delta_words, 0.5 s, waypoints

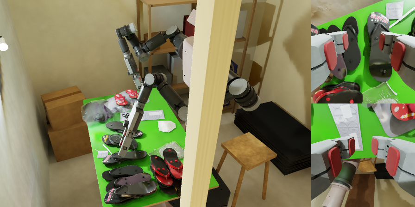R -93 970 1575, 34 92 -18, 0 19 98, 44. L -178 1006 1033, -37 90 -25, -5 25 97, 77. Camera 1120, 0 56 83, 100 0 0

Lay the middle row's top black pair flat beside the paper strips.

R away 1 tipaway 1 open 2 L right 7 up 37 near 83 ccw 1 tipleft 1 open 1
